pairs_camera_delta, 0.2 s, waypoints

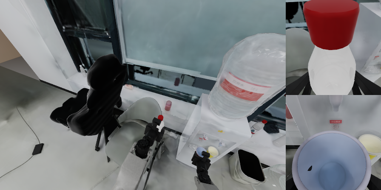R 433 454 829, 37 -26 89, 91 29 -30, 61. L 101 198 693, 49 -28 83, 85 35 -39, 58. Base. Camera 1477, 0 -73 -69

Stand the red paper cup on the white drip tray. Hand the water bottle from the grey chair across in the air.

R: position x=+10 y=+35 z=+49 rotation rx=-0.5 ry=-0.1 rz=-0.9 | L: position x=+45 y=-8 z=-17 rotation rx=+0.0 ry=+7.6 rz=+7.3 grip=-11 | base forward=+0 left=+0 turn_left=+0.0
